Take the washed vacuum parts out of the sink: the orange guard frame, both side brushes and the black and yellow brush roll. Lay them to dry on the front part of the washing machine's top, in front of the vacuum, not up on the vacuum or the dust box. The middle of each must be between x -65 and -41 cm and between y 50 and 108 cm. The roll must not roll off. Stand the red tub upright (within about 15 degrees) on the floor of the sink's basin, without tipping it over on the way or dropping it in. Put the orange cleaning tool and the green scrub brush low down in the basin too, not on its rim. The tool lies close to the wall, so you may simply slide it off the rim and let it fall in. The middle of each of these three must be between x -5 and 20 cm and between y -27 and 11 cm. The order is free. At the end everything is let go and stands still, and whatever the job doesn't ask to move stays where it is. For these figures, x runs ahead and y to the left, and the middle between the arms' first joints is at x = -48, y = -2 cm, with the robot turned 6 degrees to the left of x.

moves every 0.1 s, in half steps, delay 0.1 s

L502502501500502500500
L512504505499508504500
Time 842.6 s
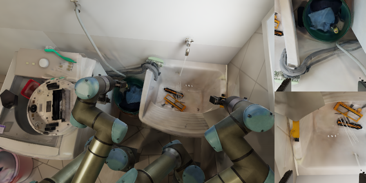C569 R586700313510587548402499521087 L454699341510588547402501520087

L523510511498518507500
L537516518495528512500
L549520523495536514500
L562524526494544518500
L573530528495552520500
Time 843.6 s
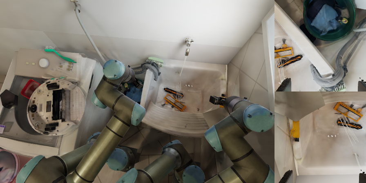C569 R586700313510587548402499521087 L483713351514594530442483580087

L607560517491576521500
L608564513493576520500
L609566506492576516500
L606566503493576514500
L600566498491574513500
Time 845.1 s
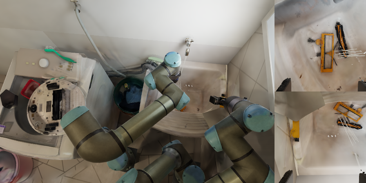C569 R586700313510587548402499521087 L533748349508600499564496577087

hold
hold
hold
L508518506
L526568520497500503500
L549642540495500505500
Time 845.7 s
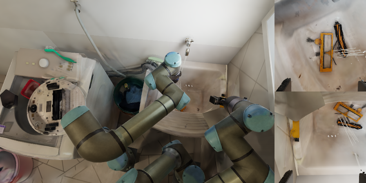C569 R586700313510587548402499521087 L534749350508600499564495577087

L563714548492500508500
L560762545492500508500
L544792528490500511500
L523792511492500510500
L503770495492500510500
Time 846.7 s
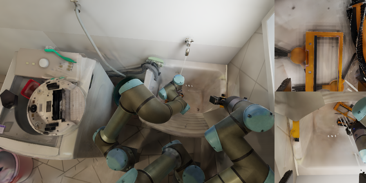C569 R586700313510587548402499521087 L544837357498599489564509576087

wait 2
L500506500500500500490
L500510500500502500490
L500514500500502500491
L500514500
L502512500
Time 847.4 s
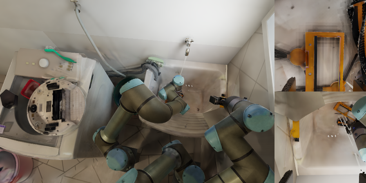C569 R586700313510587548402499521087 L544839357498599489564510576077

L502512500
L502512500
L502512500
L502508500
L502508500
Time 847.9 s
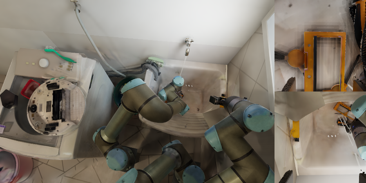C569 R586700313510587548402499521087 L544842356498599489564510576077

L502508500
L500508500
L500506500
L500506500
L500508500
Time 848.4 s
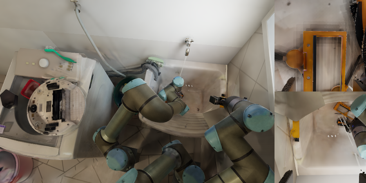C569 R586700313510587548402499521087 L544843356498599489565509576077

L500506500
L500506500
L502504500
L502506500
L502506500
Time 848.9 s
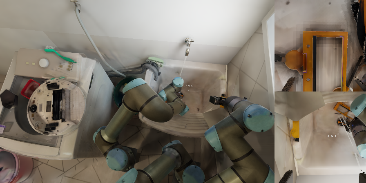C569 R586700313510587548402499521087 L544844356498599489564510576077

L500506500
L500504500
L500504500
L500506500
L500508498
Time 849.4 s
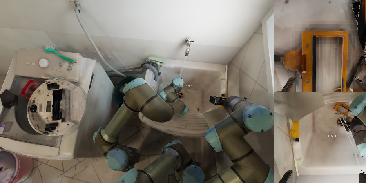C569 R586700313510587548402499521087 L544846356498599489565509576077

L500506500
hold
hold
hold
hold
L502500500500500500460
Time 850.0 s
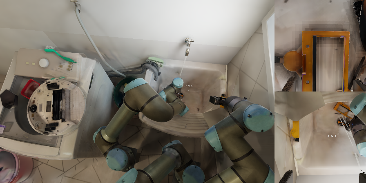C569 R586700313510587548402499521087 L544846356498599489564509576077

L500500500500500500460
L500500500500500500460
L500500500500500500460
L500500500500500500460
L500500500500500500460
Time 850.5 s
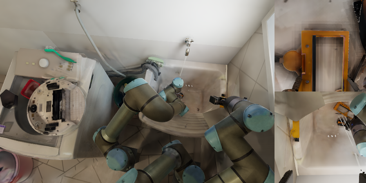C569 R586700313510587548402499521087 L544846356498599489564509576059

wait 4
L500476502
L501450506
L500408508
L498386509501500498490
L495368503503500495490
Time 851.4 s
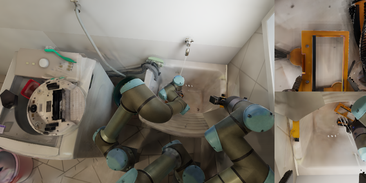C569 R586700313510587548402499521087 L544837357498599489564510576059

L491368498505500495490
L489366497505500495490
L489366497507500494490
L489366497505500495490
L488368495505500495490
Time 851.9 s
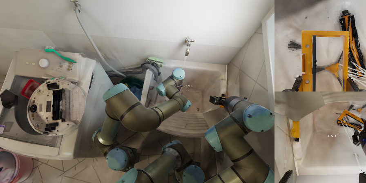C569 R586700313510587548402499521087 L543807356502600492565505576059

L489368497505500495490
L491366496506500492490
L485366498507500494490
L481366497505500495490
L468370495
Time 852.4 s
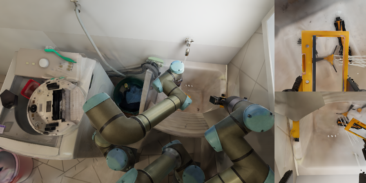C569 R586700313510587548402499521087 L539775355506600497565499576059

L460372495503498497490
L445378495
L437382495504500501490
L426388493
L422392492503500503490
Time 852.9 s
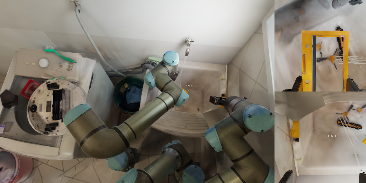C569 R586700313510587548402499521087 L527748353506600498565497576059

L416396494
L416396494501500504490
L414398492501500504490
L414396492501500506490
L414398492
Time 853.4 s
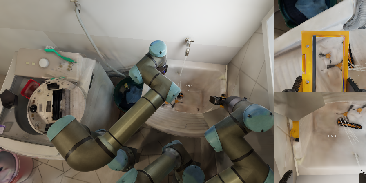C569 R586700313510587548402499521087 L510728352503600499564499577059

L416396492503500503490
L424410492503500503490
L433420494
L460454497
L483478498
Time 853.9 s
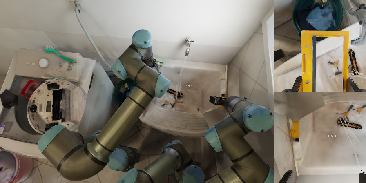C569 R586700313510587548402499521087 L494708350500600500564500577059

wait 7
L495498505
L481498517500494500490
L462494536500484500490
L438492556500474500490
L415490572498468500490
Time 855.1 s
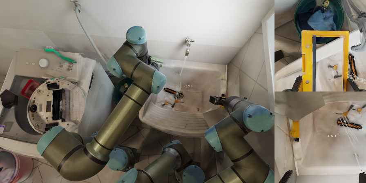C569 R586700313510587548402499521087 L488706354500600500560500580059

L389490585498462499490
L362490592500454498490
L332490595499448496490
L302492592500444498490
L273496582499440496490
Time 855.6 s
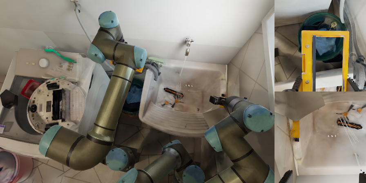C569 R586700313510587548402499521087 L459704373501600500530500595059

L246500566501436498490
L223502545501432496490
L202506519501432496490
L184510489499430496490
L294510483500454498490
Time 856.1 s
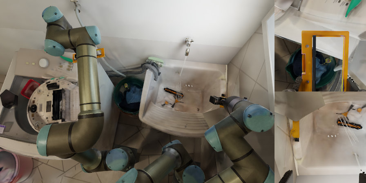C569 R586700313510587548402499521087 L398704384504600502479499598059

L293512460500454498490
L265516430501448498490
L288512435501454498490
L298516414501456498490
L284520384501452498490
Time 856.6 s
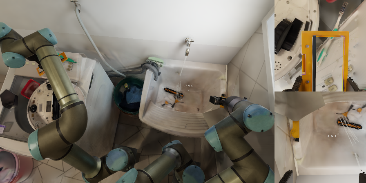C569 R586700313510587548402499521087 L349706373504600504444499583059

L305518391501456498490
L324522376501458498490
L317524351501456498490
L335522363501460498490
L359522360501462498490
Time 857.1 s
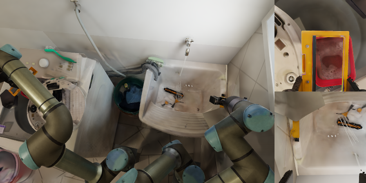C569 R586700313510587548402499521087 L304711344504600506419499558059

L364524340501460498490
L326532279502450500490
L361530295502456500490
L391528317502462500490
L417522347502468500490
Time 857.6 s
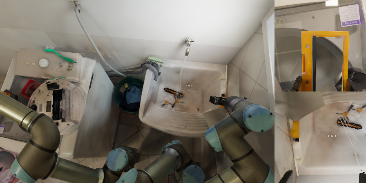C569 R586700313510587548402499521087 L273716304502600509404499530059

L443518384501478498490
L466512430502488500490
L486506468
L496504493
hold
